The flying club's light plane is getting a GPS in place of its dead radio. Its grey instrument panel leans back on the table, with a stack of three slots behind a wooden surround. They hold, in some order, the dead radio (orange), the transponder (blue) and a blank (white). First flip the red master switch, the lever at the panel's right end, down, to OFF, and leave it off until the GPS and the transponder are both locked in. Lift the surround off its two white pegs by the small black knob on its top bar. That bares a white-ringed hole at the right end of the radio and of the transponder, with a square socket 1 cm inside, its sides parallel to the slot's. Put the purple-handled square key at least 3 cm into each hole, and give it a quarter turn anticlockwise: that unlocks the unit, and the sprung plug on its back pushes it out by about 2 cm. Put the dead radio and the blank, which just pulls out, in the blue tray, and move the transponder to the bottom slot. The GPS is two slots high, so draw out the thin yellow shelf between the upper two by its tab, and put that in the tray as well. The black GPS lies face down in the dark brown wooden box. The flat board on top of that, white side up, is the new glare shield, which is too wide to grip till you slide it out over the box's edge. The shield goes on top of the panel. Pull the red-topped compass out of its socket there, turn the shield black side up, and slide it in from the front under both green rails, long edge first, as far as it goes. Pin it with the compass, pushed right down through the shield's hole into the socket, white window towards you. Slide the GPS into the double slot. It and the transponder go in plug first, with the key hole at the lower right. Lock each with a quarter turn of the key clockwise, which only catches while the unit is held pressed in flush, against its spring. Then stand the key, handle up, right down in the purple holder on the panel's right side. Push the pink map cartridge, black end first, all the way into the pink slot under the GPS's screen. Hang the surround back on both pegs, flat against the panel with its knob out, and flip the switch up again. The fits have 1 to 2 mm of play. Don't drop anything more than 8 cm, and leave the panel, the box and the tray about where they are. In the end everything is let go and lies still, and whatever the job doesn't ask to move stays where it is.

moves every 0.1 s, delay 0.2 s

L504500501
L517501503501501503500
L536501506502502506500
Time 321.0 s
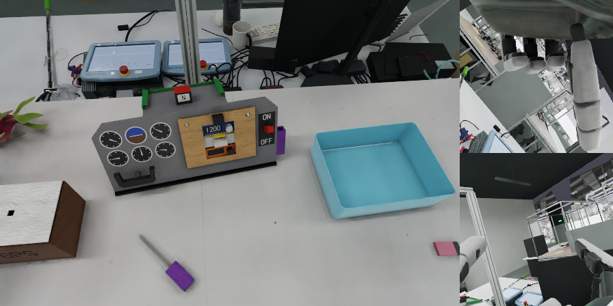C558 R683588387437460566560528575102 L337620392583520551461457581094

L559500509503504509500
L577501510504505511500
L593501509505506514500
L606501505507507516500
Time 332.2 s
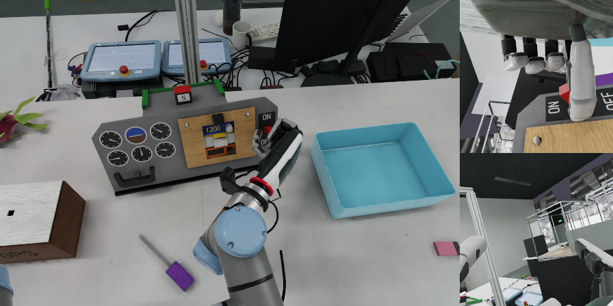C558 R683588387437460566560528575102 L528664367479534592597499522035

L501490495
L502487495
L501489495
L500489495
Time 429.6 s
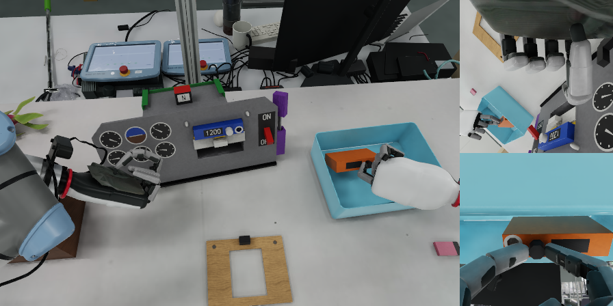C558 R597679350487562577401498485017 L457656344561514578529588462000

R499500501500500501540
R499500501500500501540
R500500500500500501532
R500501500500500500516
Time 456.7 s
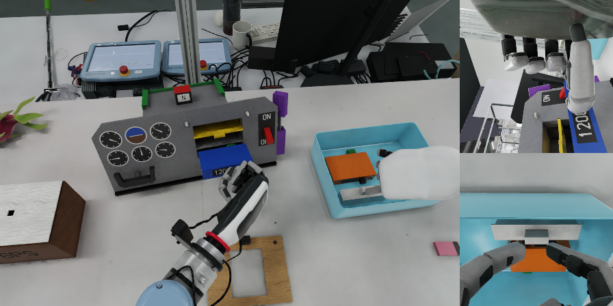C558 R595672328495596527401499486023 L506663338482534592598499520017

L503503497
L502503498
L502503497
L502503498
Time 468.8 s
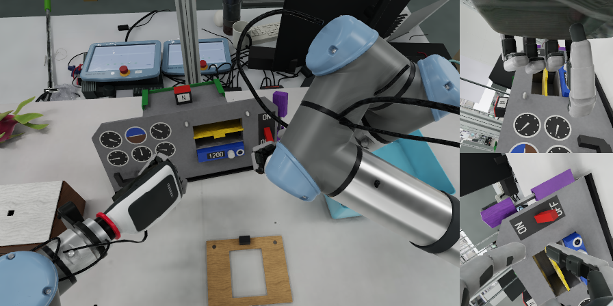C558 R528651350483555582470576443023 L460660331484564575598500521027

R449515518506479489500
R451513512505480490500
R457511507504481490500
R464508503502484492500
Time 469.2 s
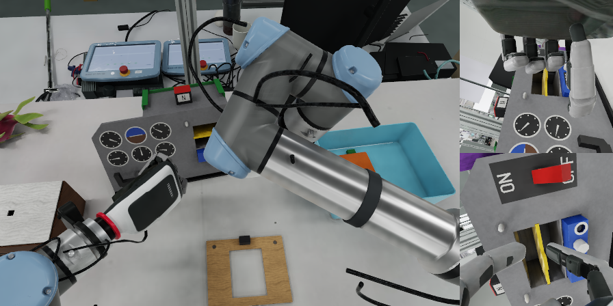C558 R510657358469551580496583445023 L460660331484564575598500521027

R474505500502487494500
R483503499501492497500
R493501499501496499500
R498500500
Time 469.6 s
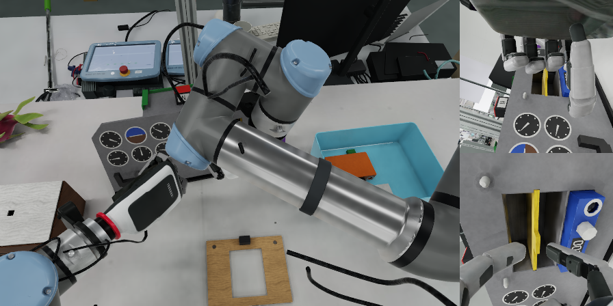C558 R498660359459552575514585449023 L460660331484564575598500521027

hold
hold
hold
R499502502
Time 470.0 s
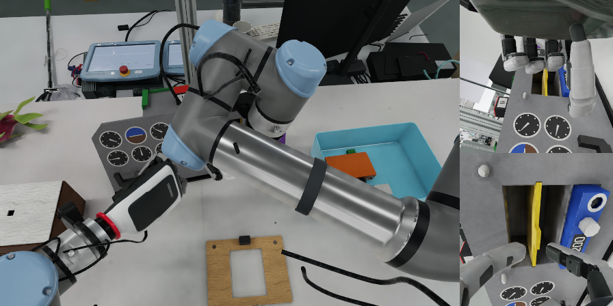C558 R497660359457552574516585450023 L460660331484564575598500521027

R498504504
R498504505
R497501503
R497500503500500500495
R497501504500500500495
R497501504
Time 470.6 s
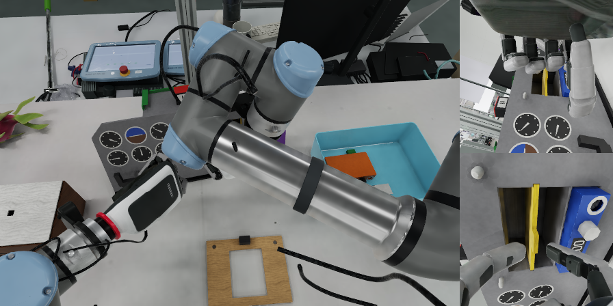C558 R496662360458552574516585449023 L460660331484564575598500521027

R497500504
R497500503
R497500504
R498499503
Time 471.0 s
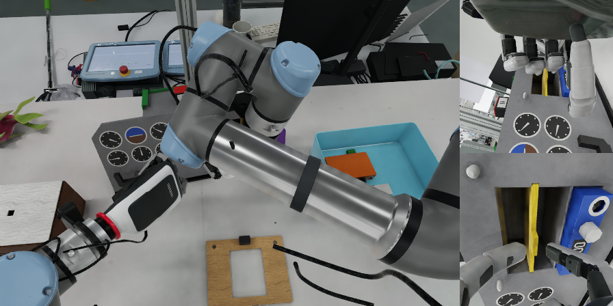C558 R496663361458552574516585449023 L460660331484564575598500521027

R498499503
R498499503
R498499503
R498499503
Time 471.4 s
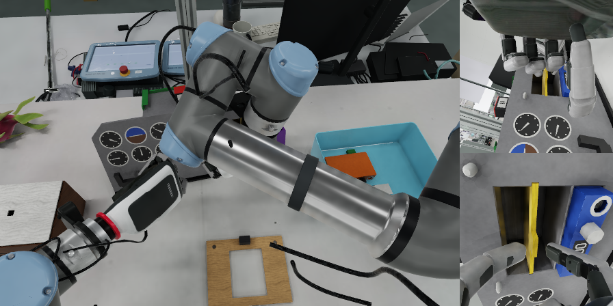C558 R495663361458552574516585449022 L460660331484564575598500521027

R498499503
R498499504
R498499504
R498499504
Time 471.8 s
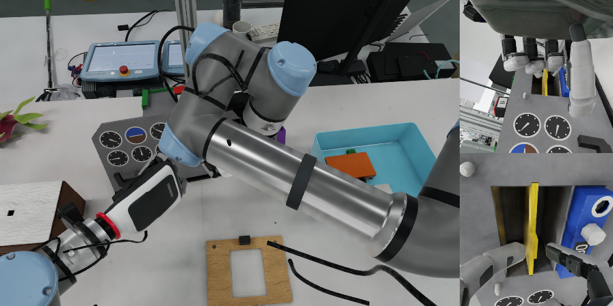C558 R495664362458552574516585449022 L460660331484564575598500521028

R498499504
R499499504
R499498503
R500497502
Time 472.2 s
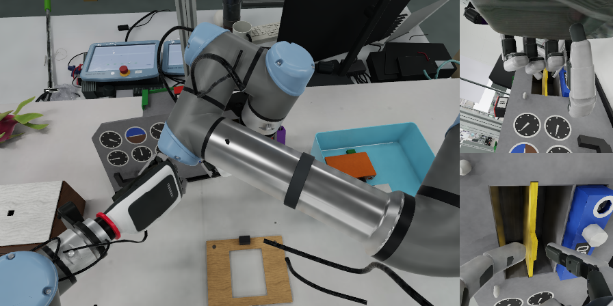C558 R494664363458552574516585449022 L460660331484564575598500521028

R500497502
R500497502
R500498502
hold
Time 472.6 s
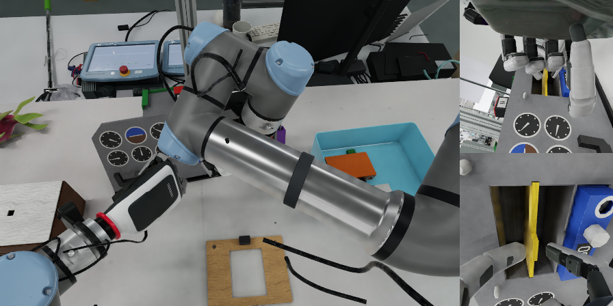C558 R494664363458552574516585449022 L460660331484564575598500521028

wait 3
R499501501
hold
R499502502
R499501502
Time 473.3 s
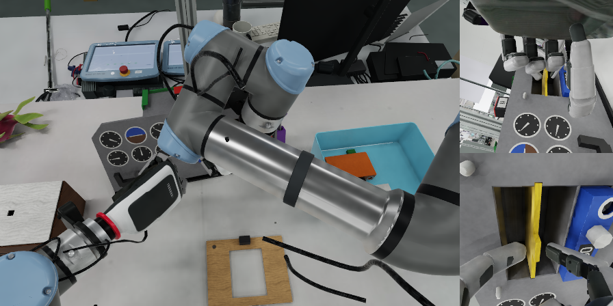C558 R494664364458552574516585449022 L460660331484564575598500521028

R499501501
hold
hold
hold
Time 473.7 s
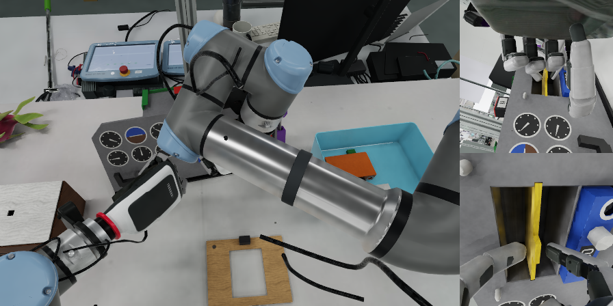C558 R494664364458552574516585449022 L460660331484564575598500521028

hold
R500500500500500500482
R500501500500500500482
hold
hold
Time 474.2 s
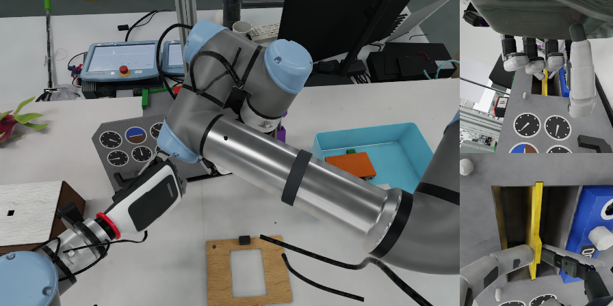C558 R494664364457552574516585450006 L460660331484564575598500521028

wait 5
R501498494
R503496489
R503496486
R504497486
R503496485
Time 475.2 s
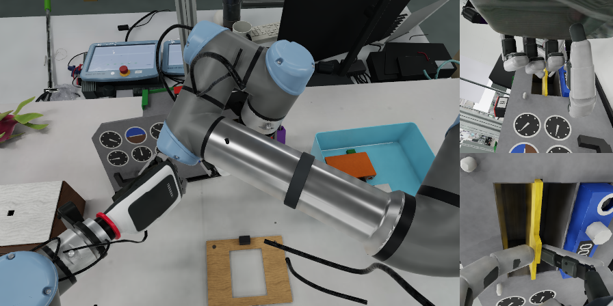C558 R494663362457552574516585450006 L460660331484564575598500521028

R504496486
R503496486
R503497487
R503497486
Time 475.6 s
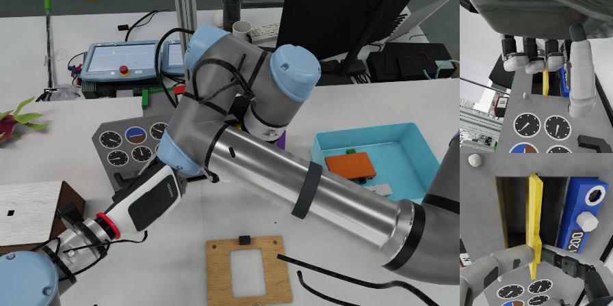C558 R495661357457552574516585450006 L460660331484564575598500521028

R504497487
R504497488
R503497489
R502498490
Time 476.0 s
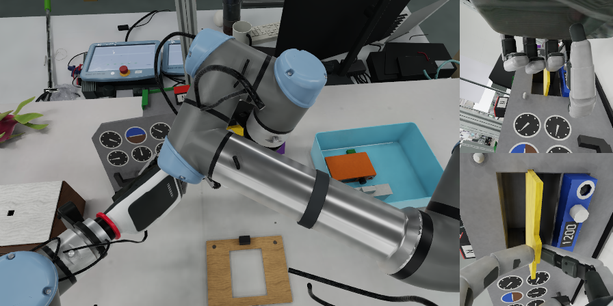C558 R496660353457552574516585450006 L460660331484564575598500521028

R502498491
R503498492
R503498493
R502498493
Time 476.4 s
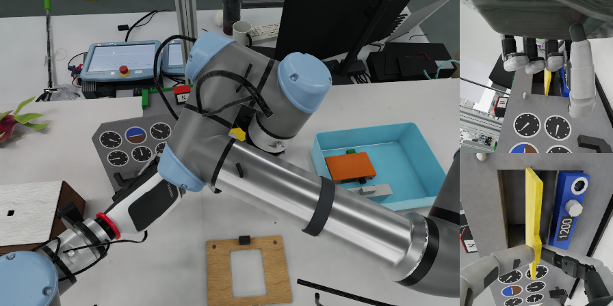C558 R496658350457552574516585450006 L460660331484564575598500521028

R502498494
R502498494
R502499496
R502495494
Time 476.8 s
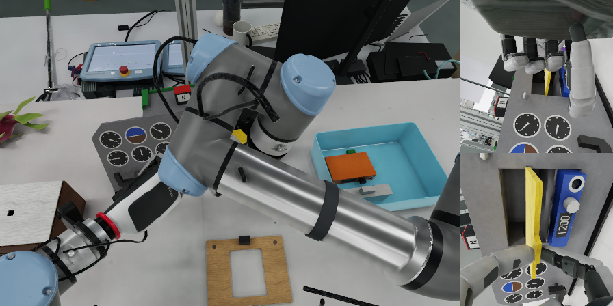C558 R497657348457552574516585450006 L460660331484564575598500521028

R502491493
R502489492
R502494495
R501498498
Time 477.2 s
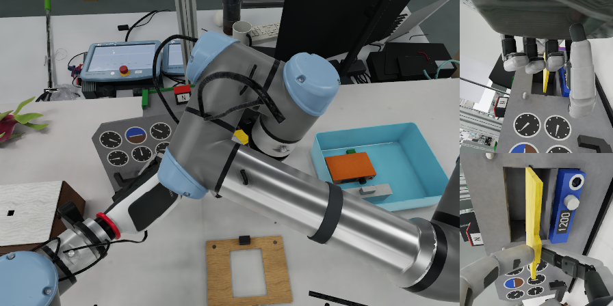C558 R497655346457552574516585449006 L460660331484564575598500521028

hold
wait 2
R509501499500502499500
R531502497500509498500
R563503494499519496500
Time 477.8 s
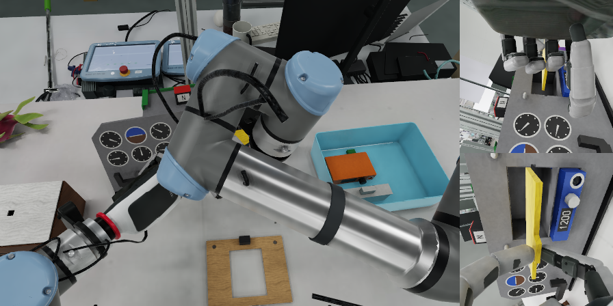C558 R498654345458552574516585449006 L460660331484564575598500521028

R593502488499528494500
R613498480499533493500
R624492473500536493500
R623487466501536493500
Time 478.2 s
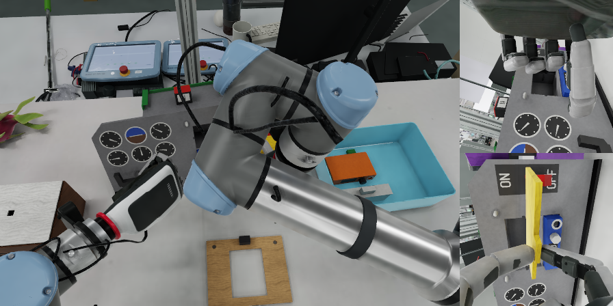C558 R516654343475554580509584446006 L460660331484564575598500521028

R612484465502532494500
R591483468502526496500
R558489476501517498500
R526494489501508499500
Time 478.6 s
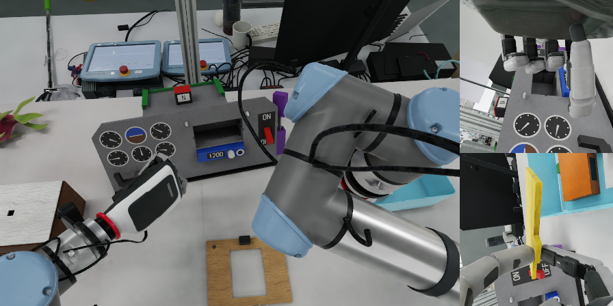C558 R563649332519553582491585447005 L460660331484564575598500521028

R507498498
hold
hold
hold
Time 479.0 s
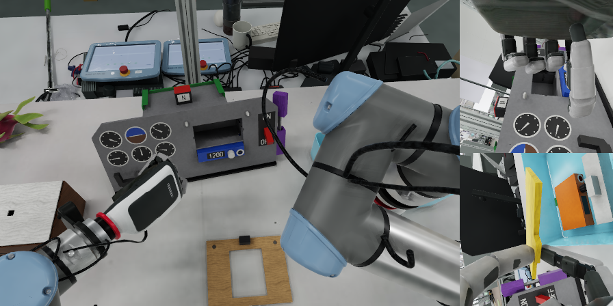C558 R574647327529552580487585450005 L460660331484564575598500521028

R502503502500502501500
R509510510500507503500
R519520521499514506500
R531530532499521509500
R540538539498527511500
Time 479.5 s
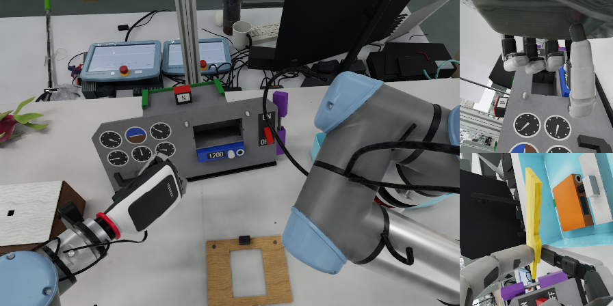C558 R575650329531553579482585450005 L460660331484564575598500521028

R549543542498531513500
R557544542497532514500
R562543538497532514500
R563540533496530514500
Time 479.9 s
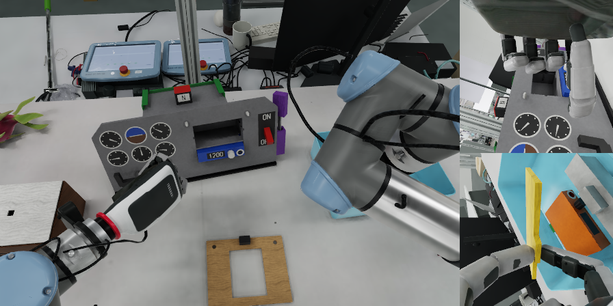C558 R589663343547560564455579458005 L460660331484564575598500521028

R560535527496527513500
R555529521496523512500
R544521514497518509500
R529513508498511506500
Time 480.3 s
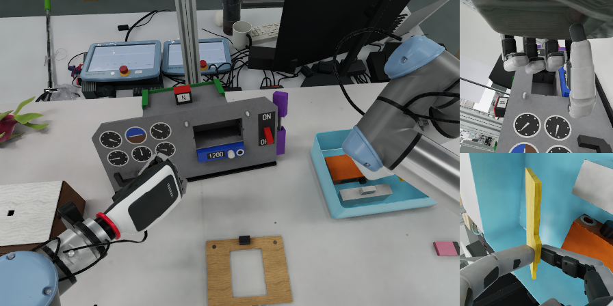C558 R610677355555572543430568476005 L460660331484564575598500521028

R514505503499505502500
R505501501
hold
R500499502
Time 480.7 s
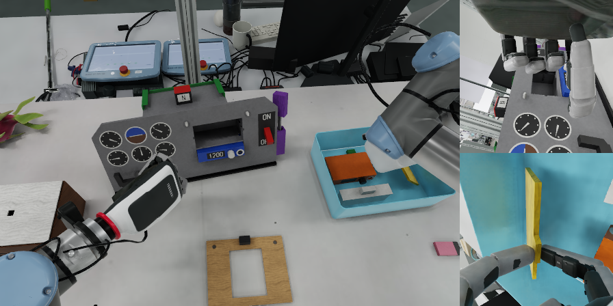C558 R620682357555577533423562483005 L460660331484564575598500521028

hold
hold
hold
hold
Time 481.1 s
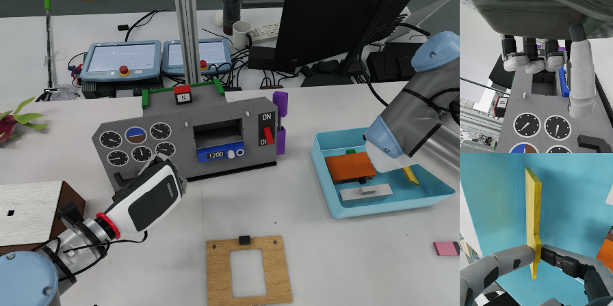C558 R620682358555576533424562484005 L460660331484564575598500521028

hold
R500502500
R500505500
R500507500501499499500
R500509499
R500509498
R500509498501499499500
R500507497
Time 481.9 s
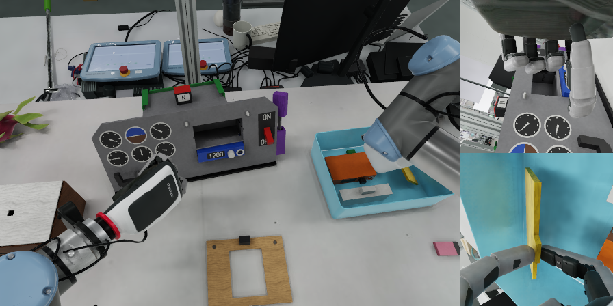C558 R620684358556576535424563484005 L460660331484564575598500521028

R501504498
R500501498499500500540
R500501498499500500540
R500501499500500500532
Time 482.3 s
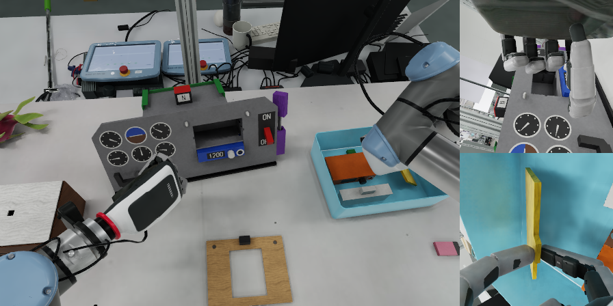C558 R620685358556575536425564484008 L460660331484564575598500521028

R500500500500500500514
R500501499500500500509
R500502498499500500505
R500500499500500500505
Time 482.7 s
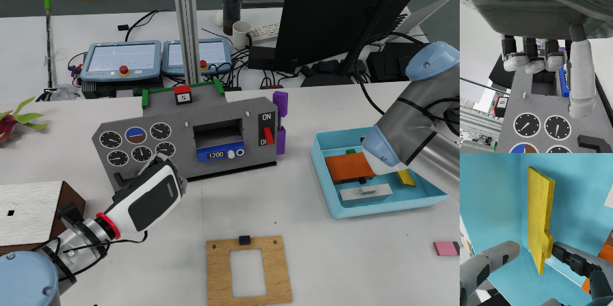C558 R620685358556575536425564484036 L460660331484564575598500521028

R500500500500500500505
R497496498500500500512
R496493497500500500512
R493489496500500500516
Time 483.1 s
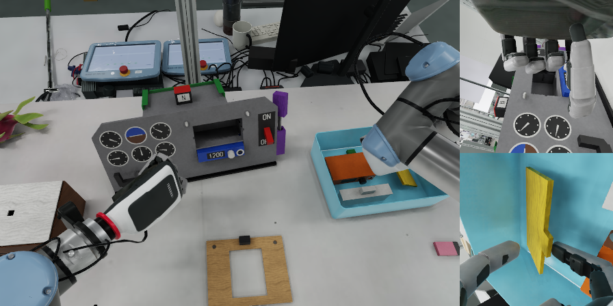C558 R620685358556575535425564484038 L460660331484564575598500521029

R493489497500500500512
R493488497500500500515
R493487497500500500512
R495491499500500500509
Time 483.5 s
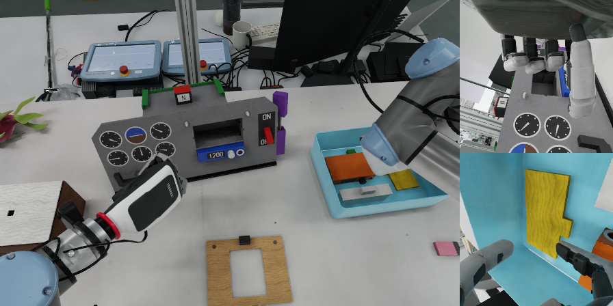C558 R618682356556575535425564484051 L460660331484564575598500521029

R498495500500500500506
R499498502501499501505
R500499501501499501505
R501499501501500500505
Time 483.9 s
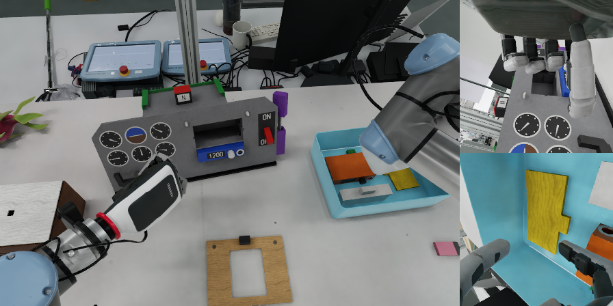C558 R616680355556575535425564484057 L460660331484564575598500521029

R502499501500500500505
R501499501500500500505
R499500501500500500505
R499500500500500500505
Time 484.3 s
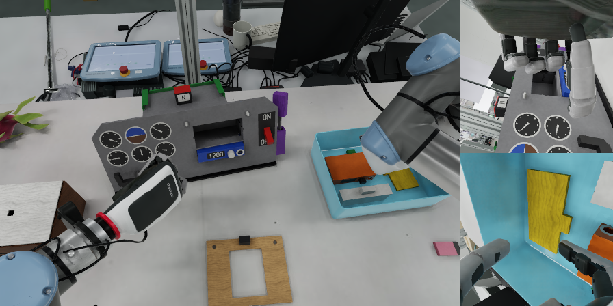C558 R617680356556575535425564484057 L460660331484564575598500521029

R499500500500500500505
R499500499500500500505
R500500500500500500505
R501500500500500500505
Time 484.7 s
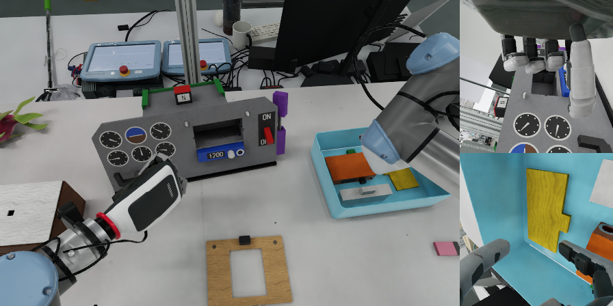C558 R616680356556575536425564484057 L460660331484564575598500521029

R500501499499500500505
R501500500500500500505
R501500500500500500505
R499499501500500500505
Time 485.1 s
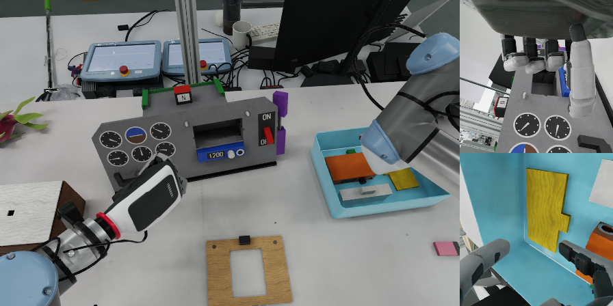C558 R616680356556575536425564483057 L460660331484564575598500521029

R500500501500500500505
R500500500500500500505
R500499500500500500505
R501500500500500500505
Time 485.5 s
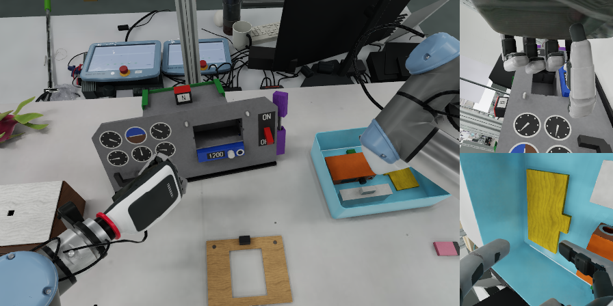C558 R616680356556575535425564483057 L460660331484564575598500521029

R501500500500500500505
R499500501500500500505
R500500500500500500505
R469489512502498504505
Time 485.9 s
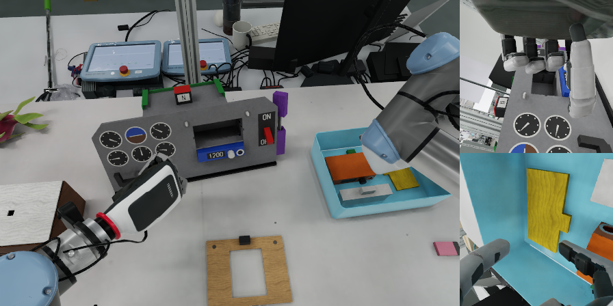C558 R617680356556575535425564483057 L460660331484564575598500521029

R391455537508493516505
R397457534508494515505
R337421539511490525505
R400450520506493515505
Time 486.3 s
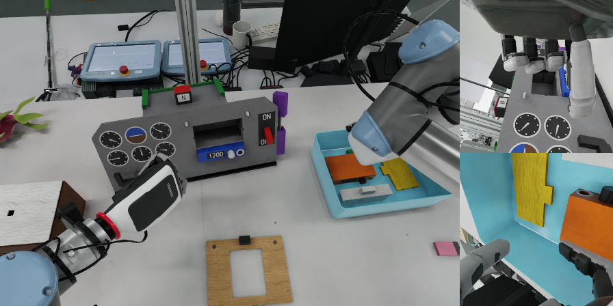C558 R606675360551577539422560483057 L460660331484564575598500521029

R322397522509486527505
R402441506505492515505
R351399499507487523505
R401429490504490516505
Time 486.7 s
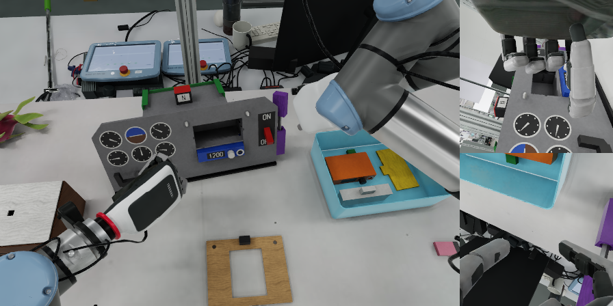C558 R550646371521582553410537478057 L460660331484564575598500521029

R415437490503491513505
R477484495501497504505
R498501498500500500505
R498501499500500500505
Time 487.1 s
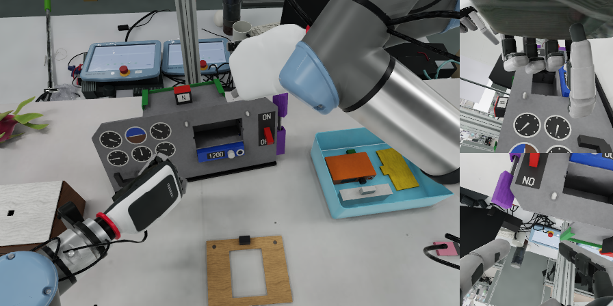C558 R516621369499581558407521469057 L460660331484564575598500521029

R499502499499500500505
R499501499500500500505
R499500499500500500505
R500500500500500500505
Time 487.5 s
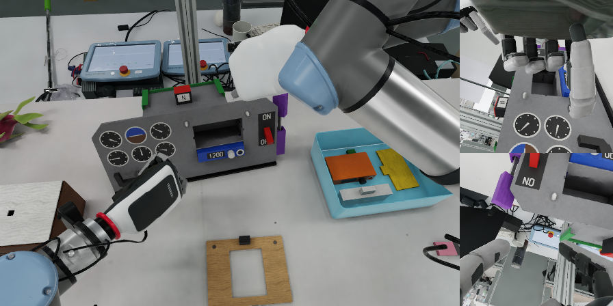C558 R516622369499581558407521469057 L460660331484564575598500521029

R500501500499500500505
R499500500500500500505
R501499501500500500505
R500499501501500500505
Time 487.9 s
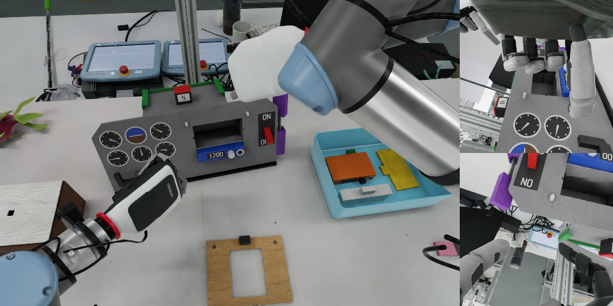C558 R516622368499582558407521469057 L460660331484564575598500521029

R499500500500500500505
R501500501500500500505
R500501499500500500505
R499500499500500500505
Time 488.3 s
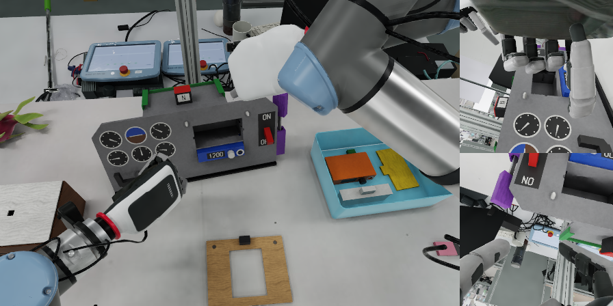C558 R516622369499581558407521469057 L460660331484564575598500521029

R501500500500500500505
R500501499500500500505
R499500500500500500505
R501500501500501500505
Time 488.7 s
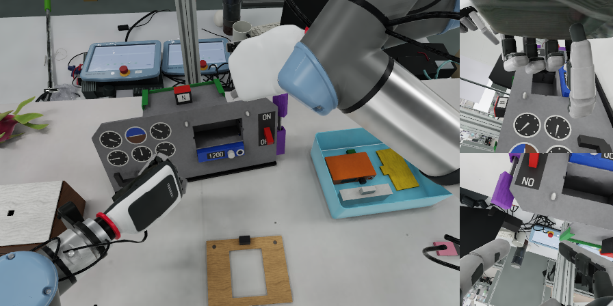C558 R516622368499581558407521469057 L460660331484564575598500521029

R500501500500500500505
R499500499500499500505
R500500500500500500505
R488504504500501501505
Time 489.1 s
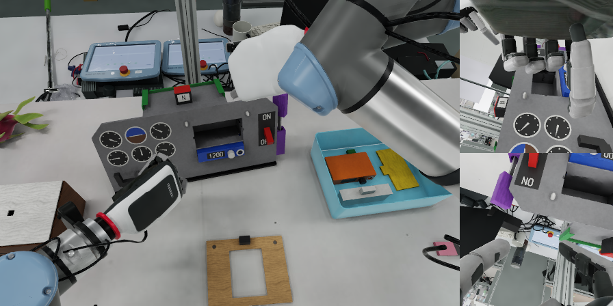C558 R516622369499581558407521469057 L460660331484564575598500521029

R456513516500504505505
R415525524499506511505
R388531524497508515505
R390530516497507515505
